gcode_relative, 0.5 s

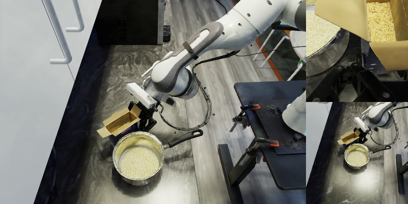R 762 73 40, 55 44 -71, 62 -79 -2, 55. Camera 697 523 739, -3 -65 -76, -100 5 0

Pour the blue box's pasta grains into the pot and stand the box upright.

G91 G1 X-0.2 Y0.8 Z-0.4 A0.0 B0.2 C0.0 S2.1
